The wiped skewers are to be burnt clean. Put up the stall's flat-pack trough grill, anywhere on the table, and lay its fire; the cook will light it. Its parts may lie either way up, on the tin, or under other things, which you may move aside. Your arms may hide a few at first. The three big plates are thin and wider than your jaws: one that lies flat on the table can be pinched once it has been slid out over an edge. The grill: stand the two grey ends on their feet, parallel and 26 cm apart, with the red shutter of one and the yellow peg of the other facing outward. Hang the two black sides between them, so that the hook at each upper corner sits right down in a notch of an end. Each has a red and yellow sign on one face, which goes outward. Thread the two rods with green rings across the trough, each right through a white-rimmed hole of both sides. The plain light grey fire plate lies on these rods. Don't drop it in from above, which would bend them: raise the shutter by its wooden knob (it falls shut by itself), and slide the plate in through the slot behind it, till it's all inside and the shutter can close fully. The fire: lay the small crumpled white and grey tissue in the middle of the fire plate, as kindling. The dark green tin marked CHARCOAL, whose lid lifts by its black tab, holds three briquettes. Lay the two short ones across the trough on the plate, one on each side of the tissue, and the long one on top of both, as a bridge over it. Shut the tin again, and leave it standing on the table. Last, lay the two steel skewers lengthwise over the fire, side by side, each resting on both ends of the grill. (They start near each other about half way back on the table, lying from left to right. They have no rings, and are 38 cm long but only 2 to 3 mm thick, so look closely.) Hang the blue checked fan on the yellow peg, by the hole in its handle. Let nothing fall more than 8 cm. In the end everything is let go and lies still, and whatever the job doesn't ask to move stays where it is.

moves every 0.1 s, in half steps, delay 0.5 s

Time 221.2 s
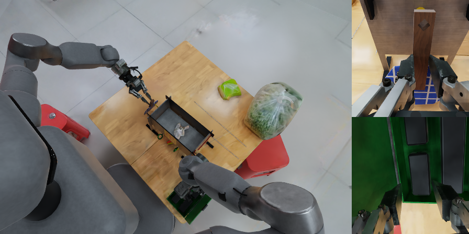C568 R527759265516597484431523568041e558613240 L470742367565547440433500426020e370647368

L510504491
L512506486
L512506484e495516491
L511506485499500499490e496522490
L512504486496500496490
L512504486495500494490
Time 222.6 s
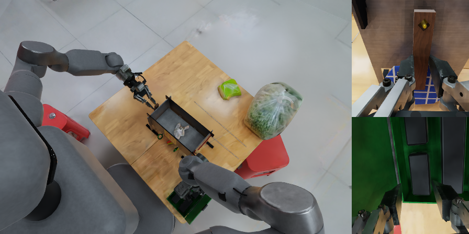C568 R527759265516597484431523568041e558613240 L476744361568538438433499426020e373655366

L506506497496500496490
L504506496e504526486
L501504499e498520489
hold
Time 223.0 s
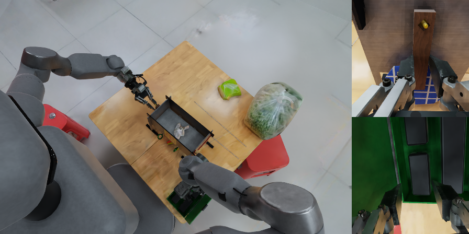C568 R527759265516597484431523568041e558613240 L477745360570533437433499426020e374659364

hold
hold
hold
R500514500 L499502501500500500514
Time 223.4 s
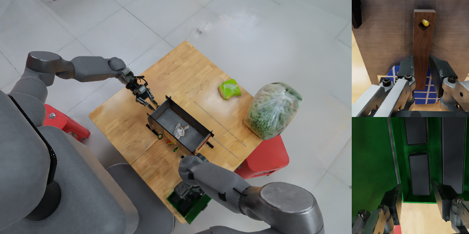C568 R527759265516597484431523568041e558613240 L479745359570530435433499426020e376663362

R500528500 L499502501500500500513
R497536497 L500500500500498500511
R497536497
R497534497
R499534496 Le499512493
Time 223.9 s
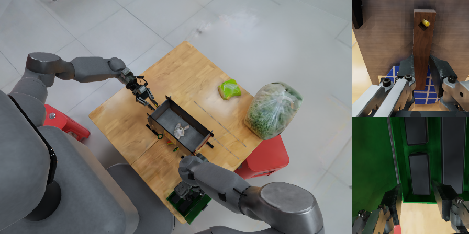C568 R527759265516597484431523568041e558614240 L479745359570530435433499426020e376664362

R499522496500500500492 L481492517e492510491
R499510496500500500492 L466484534
R499502499500500500484 L462490545500496500508
R499502499500500500484 L465496542501494501508
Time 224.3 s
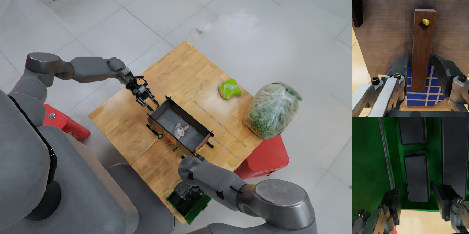C568 R527766265516597484431522568041e557618242 L478745359571530436433499426031e375664362

R499502499500500500484 L470500535500490503515
R499502499500500500492 L468502534501488504511
R499502499500500500492 L470506532501488504515
R499502499500500500492 L473502530500488503510e475500487
